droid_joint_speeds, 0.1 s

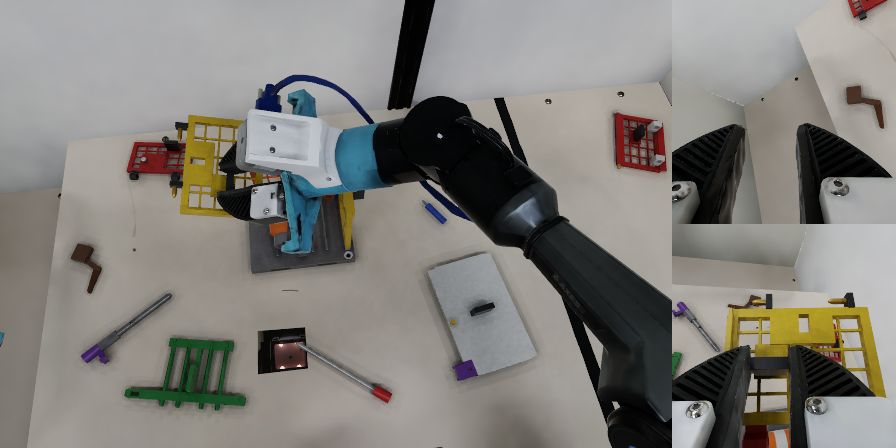R joints 23 104 -88 59 50 -93, 389 60 236, 24 82 -51, 96 -14 23, 24. L joints 18 64 -46 -11 26 57, 332 383 203, 76 18 -62, -25 -81 -53, 31. Camera 119 -21 686, 41 -5 -91, -13 -99 0

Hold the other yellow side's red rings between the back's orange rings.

[-0.31, -0.21, 0.05, 0.29, 0.22, -0.52, 1.00, -0.09, 0.10, -0.08, 0.54, -0.31, -0.19, 0.67]
